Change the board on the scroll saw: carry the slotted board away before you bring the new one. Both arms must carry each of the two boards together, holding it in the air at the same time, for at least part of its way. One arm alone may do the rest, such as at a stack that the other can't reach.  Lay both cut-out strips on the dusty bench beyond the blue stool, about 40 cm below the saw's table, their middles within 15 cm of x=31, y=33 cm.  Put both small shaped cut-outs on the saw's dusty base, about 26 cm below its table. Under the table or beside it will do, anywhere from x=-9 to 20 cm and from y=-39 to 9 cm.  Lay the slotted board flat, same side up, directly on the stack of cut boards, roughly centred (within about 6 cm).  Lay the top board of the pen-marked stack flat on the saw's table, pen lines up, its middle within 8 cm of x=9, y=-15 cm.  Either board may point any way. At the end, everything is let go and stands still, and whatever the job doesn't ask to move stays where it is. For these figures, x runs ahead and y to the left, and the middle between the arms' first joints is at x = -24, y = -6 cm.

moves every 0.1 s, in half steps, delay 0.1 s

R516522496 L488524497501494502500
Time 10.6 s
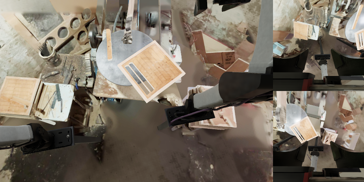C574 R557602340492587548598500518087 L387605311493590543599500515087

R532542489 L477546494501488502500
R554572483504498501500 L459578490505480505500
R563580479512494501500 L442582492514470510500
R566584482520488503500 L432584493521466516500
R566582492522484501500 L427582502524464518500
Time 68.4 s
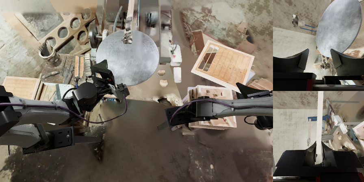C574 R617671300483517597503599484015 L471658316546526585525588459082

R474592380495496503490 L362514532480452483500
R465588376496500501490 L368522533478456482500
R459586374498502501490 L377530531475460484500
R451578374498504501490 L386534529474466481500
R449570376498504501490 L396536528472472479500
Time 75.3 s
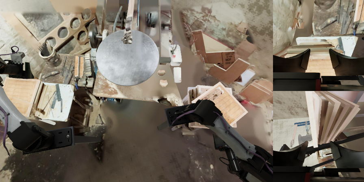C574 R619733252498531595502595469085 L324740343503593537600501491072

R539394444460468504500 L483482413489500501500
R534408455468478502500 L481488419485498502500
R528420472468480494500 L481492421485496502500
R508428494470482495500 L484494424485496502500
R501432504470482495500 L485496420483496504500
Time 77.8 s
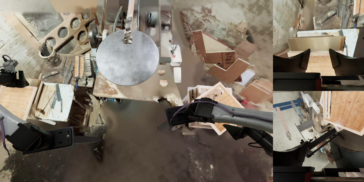C574 R609692267464559573518581443085 L321736330504590544599501489072

R531506491488504483500 L494512424473494501500
R531506493490504483500 L494512424473494501500
R529506491490504483500 L494512424473494501500
R529506491490504483500 L494512424473494501500
R529506491490504483500 L494512424473494501500
R529506491490504483500 L494512424473494501500
R529506491490504483500 L494512424473494501500
R529506491490504483500 L495512422473494501500
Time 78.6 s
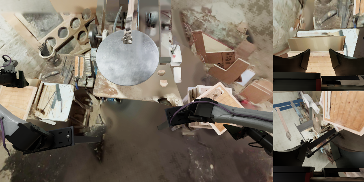C574 R609692267465559572518580443085 L321736330504590544599501489072

R527506492492504484500 L494512424473494501500
R520506495493502488500 L494512424473494501500
R511506499498502493500 L494512424473494501500
R506506501 L494512424473494501500
R504504501 L494512424473494501500
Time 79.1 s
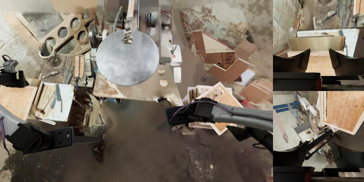C574 R612693266469564570522576439085 L321736330504590544599501489072

R504504501 L494512424473494501500
R504504501 L494512424473494501500
R504504501 L495512422473494501500
R504504501 L494512424473494501500
R504502501 L494512424473494501500
R501502502 L494512424473494501500
L494512424473494501500
L494512424473494501500
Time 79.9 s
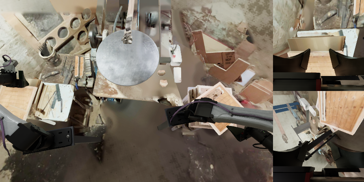C574 R613693266470565570523576439085 L321736330504590544599501489072

L494512424473494501500
L494512424473494501500
R502480523494498499500 L496510451473496501500
R504462542488494499500 L495508478473498501500
R499436572478490497500 L492474482473496500500
R499422588473488493500 L495442486478494497500
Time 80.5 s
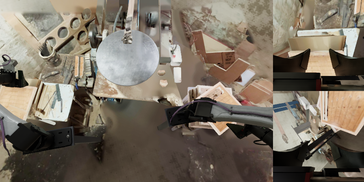C574 R612690270468567566525574437085 L320735330503591542599501490072

R485428585475494494500 L500440461485488486500
R480442573479498495500 L495440439490482481500
R476456564481502495500 L487438419496476476500
R486476540486504499500 L483444436500480482500
R482478541487504495500 L493444447507480481500
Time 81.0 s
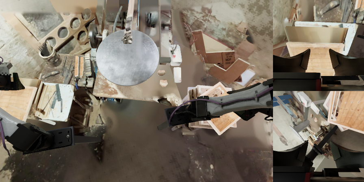C574 R607676287466578553535563431085 L317732320506593536600493499072

R475478543487502493500 L502446457509482480500
R460470552488500489500 L507444454512482476500
R478476540490500489500 L505446470513486483500
R474480537493504488500 L503446464513484481500
R468484537492504490500 L506446460516482479500
